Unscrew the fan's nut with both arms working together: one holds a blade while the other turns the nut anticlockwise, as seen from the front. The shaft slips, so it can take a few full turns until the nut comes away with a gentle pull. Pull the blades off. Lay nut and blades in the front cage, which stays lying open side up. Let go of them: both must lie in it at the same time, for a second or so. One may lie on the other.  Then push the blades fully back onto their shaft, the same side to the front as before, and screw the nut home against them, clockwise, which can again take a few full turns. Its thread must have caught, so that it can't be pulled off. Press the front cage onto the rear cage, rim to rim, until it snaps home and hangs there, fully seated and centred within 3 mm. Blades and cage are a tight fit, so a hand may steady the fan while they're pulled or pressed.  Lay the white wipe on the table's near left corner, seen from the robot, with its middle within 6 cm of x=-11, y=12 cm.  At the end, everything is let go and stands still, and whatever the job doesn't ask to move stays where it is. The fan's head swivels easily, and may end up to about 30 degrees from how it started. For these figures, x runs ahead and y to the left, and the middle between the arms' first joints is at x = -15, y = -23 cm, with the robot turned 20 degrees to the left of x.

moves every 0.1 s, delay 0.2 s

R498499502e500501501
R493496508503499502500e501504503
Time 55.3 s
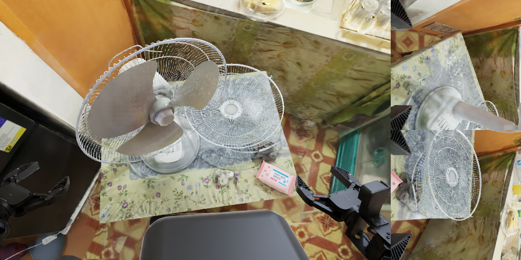C569 R591665283479558579597501525108e582622150 L400668285532560573592498461108e413620161

R485491517506499503500e503508506
R479488524508498505500e505513509
R470481531511497507500e506518513
R465476536513497508500e507521516
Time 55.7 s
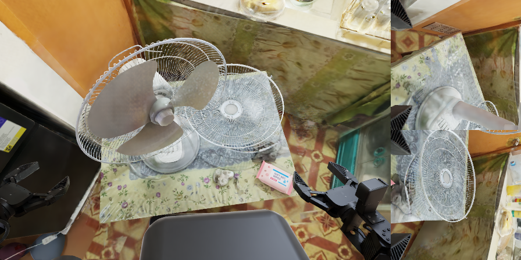C569 R586662288476551583597503526108e583625153 L400668285532560573592498461108e413620161

R458470539515497510500e508523520
R454464540516497512500e508525523
R449459538516496514500e509526527
R447453535516496515500e510526530
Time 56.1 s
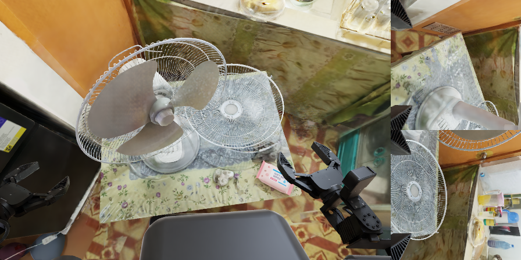C569 R571651303469530590595511529108e585634160 L400668285532560573592498461108e413620161

R445450531516495516500e510525533
R443448525515495517500e510525536
R444449519512495518500e510523538
R443450513510494519500e511521541
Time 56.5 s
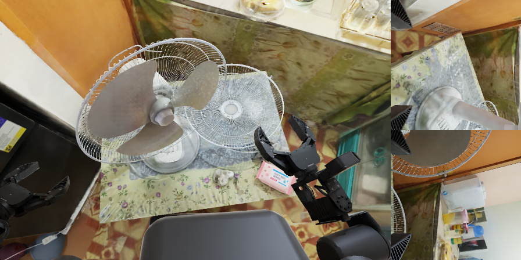C569 R547628317461498592588527538108e589645175 L400668285532560573592498461108e413620161

R445454508508493518500e511518542
R446460503506492518500e511515543
R448466498503492517500e511512543
R449476494499492515500e511509542
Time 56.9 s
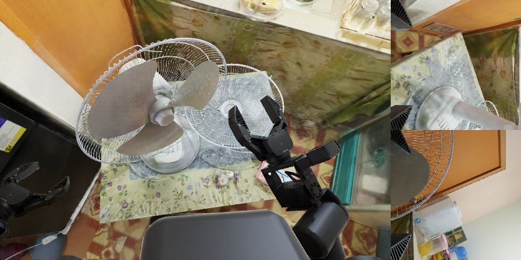C569 R529612319458480588577544547108e592651189 L400668285532560573592498461108e413620161

R451484491497492513500e511505542
R454493488495492510500e512502540
R457503487493492508500e512499538
R460511486491492506500e512497536
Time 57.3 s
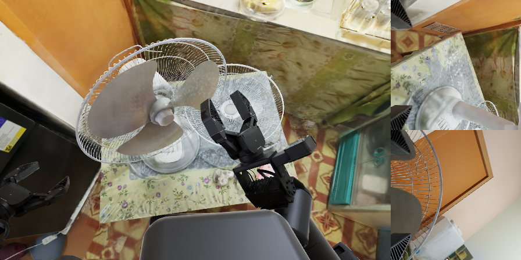C569 R511605316454476586562560550108e596653205 L400668285532560573592498461108e413620161

R464519485489493503500e512495534
R469524485489494501500e512493531
R474529485489494499500e512492528
R480534486489495497500e512491525
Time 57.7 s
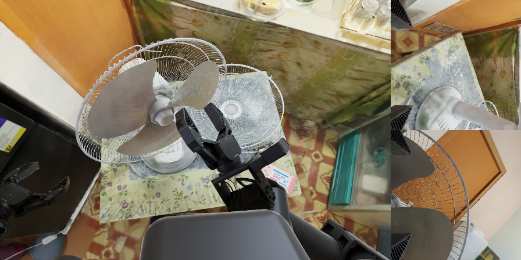C569 R498612311449486585554572544108e600652218 L400668285532560573592498461108e413620161

R486535488489497496500e511491523
R490535489490498496500e509491520
R493531489491498496500e508491517
R497529491492499495500e507492514
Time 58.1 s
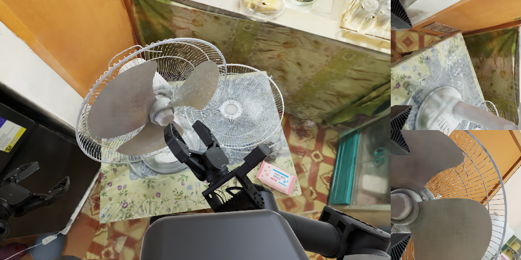C569 R492626306445502583555576535108e603649227 L400668285532560573592498461108e413620161

R499523493494500495500e506493511
R500518495496500497500e505495507
R501511497e504496504
R501507499e503498501
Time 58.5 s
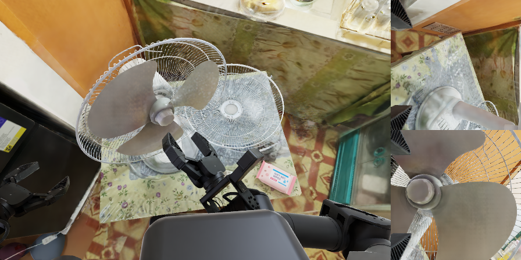C569 R491635302445512582558576528108e605647232 L400668285532560573592498461108e413620161

R500503500
hold
hold
hold
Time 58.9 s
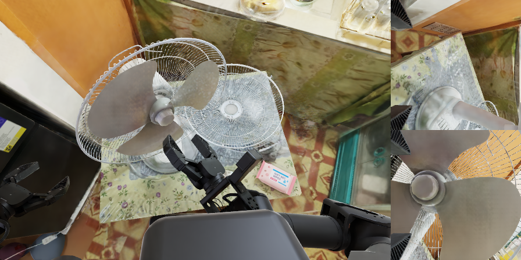C569 R491636302445513582559576528108e606646233 L400668285532560573592498461108e414620161

R498499502498500500460 L503499499501500499460
R496498503497500502460 L506498497503500497460
R494493505498501505462 L511497495505499495460
R493493506497502506479 L512497494505498494460
R492494506496502506494 L514496494505499493463
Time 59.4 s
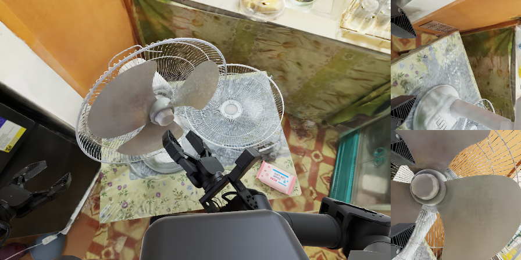C569 R490636303445514582557578525072e604647233 L402667284534556576592497461072e416621160

R495495504497501504500 L509497497503500496474
R496496504497501505500 L508497497503499496486e505494493
R496496505496502506500 L511495496505499495495e507492491
R494496504496502507500 L512498492505499494500
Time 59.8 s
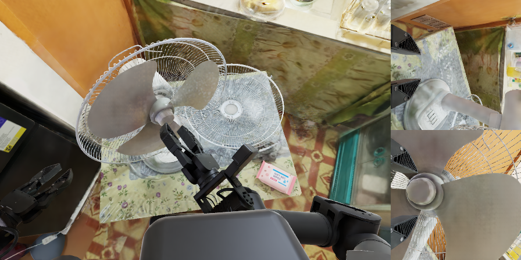C569 R488634305445515582552583520067e600649234 L406665283537548579592493462037e422622157

R494497504496501507500 L512498493505499494500
R495498503496501505500 L510498495504499495500
R498498503496501505500 L510497496504499495500e501488493
R498499503496501507500 L512495496504499495500e499484492
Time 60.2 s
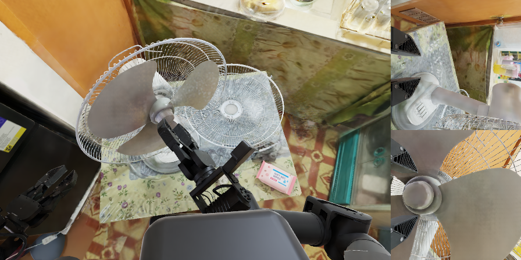C569 R486633307446515583545588514066e596652234 L412663281539538584592489462036e427620154

R498499503496502507500 L513498493503500495500
R497500502495502506500 L513496494504499494500
R498500502495501507500 L513495495505499494500e502488494
R499500502497501505500 L508497497503500496500e491482496
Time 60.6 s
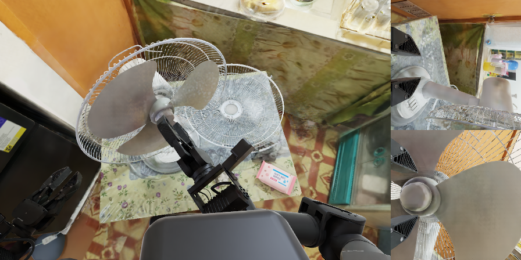C569 R485633307446515583538592508066e593653233 L416661279541531586591485462036e428617152

R499500501498501504500 L509501494501500497500
R499500501497501505500 L511497495502499496500
R499500502496501505500 L513494495503499495500e497487496
R499500502496501506500 L513492496504500495500e492483497
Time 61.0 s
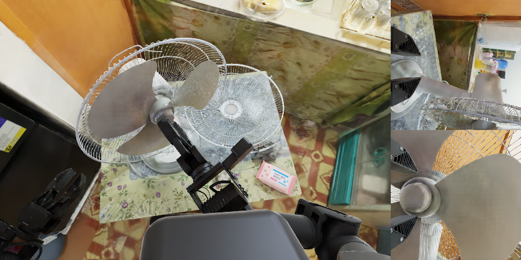C569 R484633308446515583532595504066e591654232 L420659278541525588591482462036e428613150

R499500502496502506500 L514496494503500495500
R499501501496502506500 L513496495503499495500
R499500501498501504500 L508497497502500497500e491488500
R500501501498500503500 L508495497502500497500e485484501
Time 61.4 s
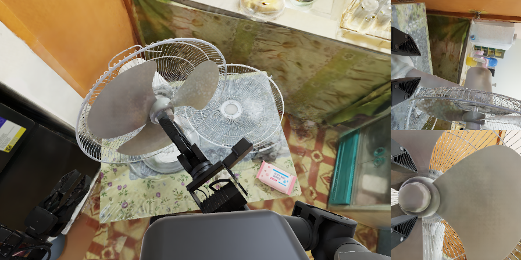C569 R484633309446515583525597499066e589655231 L425656277542516589590478462036e428609149

R500500502497501504500 L511496495502500496500
R500499502496501505500 L513495495503499496500
R498500501496501506500 L513493496503499496500e496491499
R499499501497501506500 L513492496503499495500e490488501
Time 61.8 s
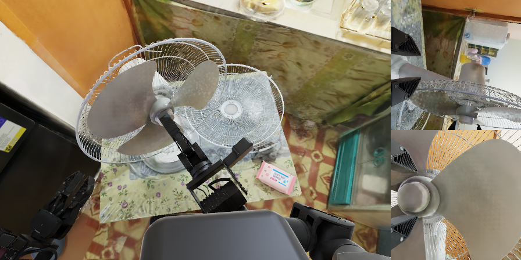C569 R484633309446516583520598495066e588656230 L429654276542511590589476462036e427606148

R499501501497501505500 L514494495503500495500
R500500502497501505500 L512494496503500496500
R499500501497501505500 L511493497503499496500e495494501
R499500501497501504500 L512491497504499496500e492493502
